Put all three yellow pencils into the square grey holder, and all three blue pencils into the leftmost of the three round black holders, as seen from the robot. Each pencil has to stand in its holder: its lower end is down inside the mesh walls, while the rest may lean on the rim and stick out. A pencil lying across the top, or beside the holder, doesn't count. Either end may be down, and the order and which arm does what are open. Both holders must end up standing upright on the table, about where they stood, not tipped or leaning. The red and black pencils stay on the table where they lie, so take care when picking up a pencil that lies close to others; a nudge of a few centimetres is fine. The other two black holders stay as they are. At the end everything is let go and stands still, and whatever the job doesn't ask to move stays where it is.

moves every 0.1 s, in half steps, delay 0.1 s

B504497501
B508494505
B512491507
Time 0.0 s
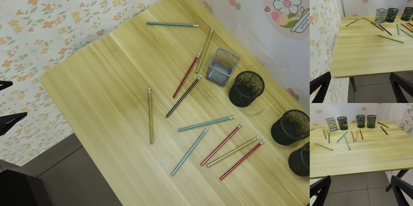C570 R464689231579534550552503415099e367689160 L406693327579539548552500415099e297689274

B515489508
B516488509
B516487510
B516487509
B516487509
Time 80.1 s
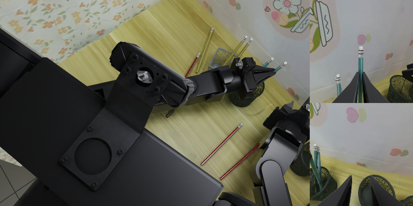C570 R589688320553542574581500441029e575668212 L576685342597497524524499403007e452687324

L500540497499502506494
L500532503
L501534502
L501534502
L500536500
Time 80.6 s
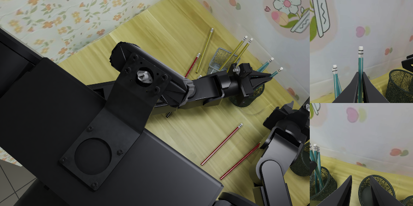C570 R589688320553542574581500441029e575668212 L575690342597498523523499403007e451687325

L500530500
L502524499499500506520
L503518500499500506520
L502516499498500504516
L502516499
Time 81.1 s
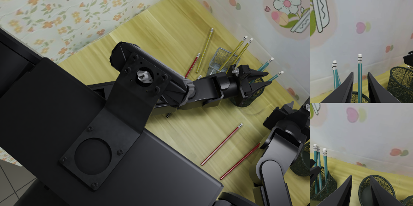C570 R589688320553542574581500441029e575668212 L575692342597499523523500403025e451687325

L502514499
L502512499
L502506499
hold
hold
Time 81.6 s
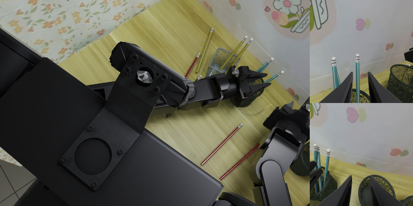C570 R589688320553542574581500441029e575668212 L575694342597500523523500403025e451687324

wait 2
L486494505497490512500
L470486507495480524500
L459454512493478518500
L453454520490478517500
L455458540493476518500
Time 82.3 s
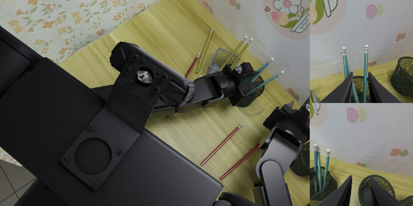C570 R589688320553542574581500441029e575668212 L568695346590524537538500408025e449688322

L460460547490476517500
L459472555491472512500
L459472562495470506500
L476480538497482502500e500498510
L478480538497482500500e501498512
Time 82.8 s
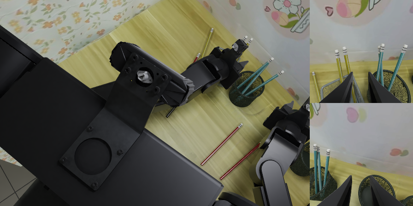C570 R589688320553542574581500441029e575668212 L558694359574541554559500419025e448688321

L471488551497476502500
L469484560502476499500
L473492562497476502500
L470502564490472510500
L482498550493480508500
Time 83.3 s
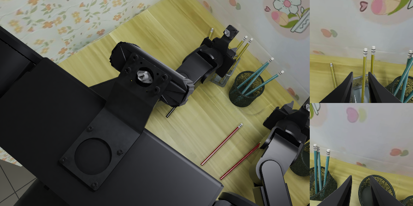C570 R589688320553542574581500441029e575668212 L550695372559548565574500433025e449687323

L487502547490480507500e522490526
L478518551482474513500e525488531
L483520555479478515500
L483522552476478515500
L485526543475478516500
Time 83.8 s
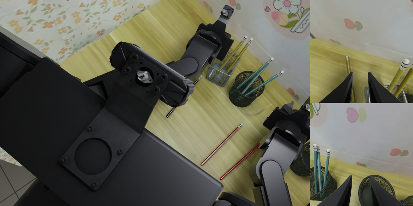C570 R589688320553542574581500441029e575668212 L544699383539565565585500448025e456684329

L489526535472480516500
L492524533472482513500
L491526532472482513500e530474545
L492530523468484514500e529472546
L494528522472488516500
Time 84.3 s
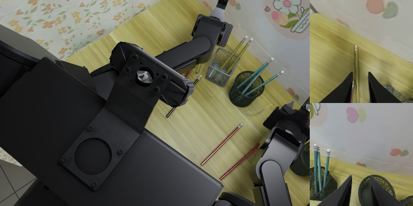C570 R589688320553542574581500441029e575668212 L542707389521585548592499461025e464680336

L490532520469484515500
L491536514467484512500
L502532506467484509500
L501530504467482509500e536464536
L501520502479490505500e521472532
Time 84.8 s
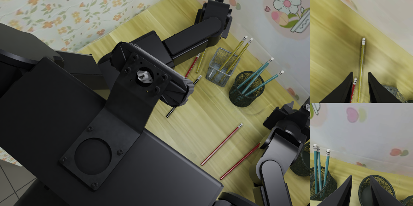C570 R589688320553542574581500441029e575668212 L541715390507598521597498476025e471674343

L497512512499498506500
L492520509
L491526502
L494522499
L497518500e495494511
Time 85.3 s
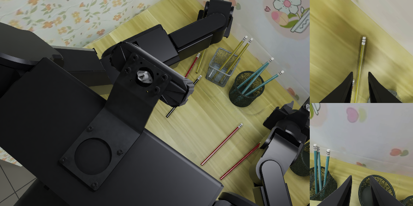C570 R589688320553542574581500441029e575668212 L540718392505598521597500476025e473671346

L498518497e495494514
L490516507504502505500
L491506514
L494502509
L497498510
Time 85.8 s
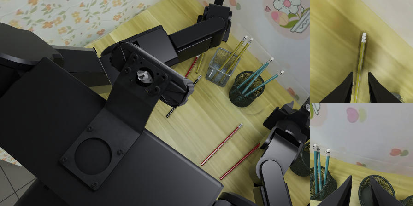C570 R589688320553542574581500441029e575668212 L540722390504598519597500476025e473671347

L497496510
L498498507
L498498507
L498498504
hold
hold
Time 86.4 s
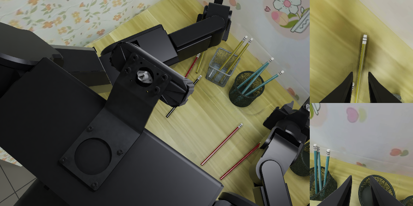C570 R589688320553542574581500441029e575668212 L540722391504598520597500476025e473670347

hold
hold
L503516508
L505534516
L499540508
L501534492
